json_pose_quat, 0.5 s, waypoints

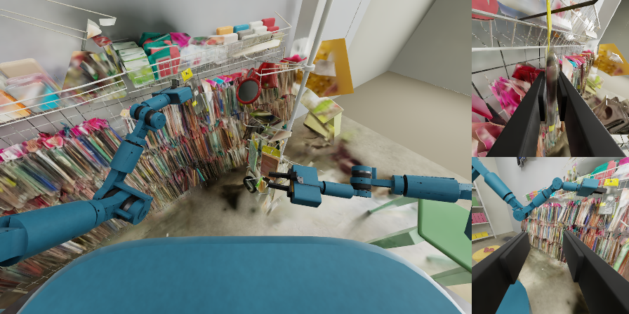R 375 -129 770, 20 98 -1, 98 -20 -1, 39. L 814 231 893, 92 -36 -18, -33 -93 19, 10. Base. Camera 63 2 1268, 65 0 -76, -1 -100 0
{"right": {"position": [0.375, -0.129, 0.770], "rotation": [0.449, -0.551, -0.447, -0.543], "gripper": 0.039}, "left": {"position": [0.814, 0.231, 0.893], "rotation": [0.180, 0.764, -0.070, 0.616], "gripper": 0.010}, "base": [0.000, 0.000, 0.000]}

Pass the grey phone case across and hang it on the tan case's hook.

{"right": {"rotation": [0.448, -0.551, -0.447, -0.544]}, "left": {"position": [0.789, 0.221, 0.902], "rotation": [0.246, 0.754, -0.148, 0.590], "gripper": 0.000}}
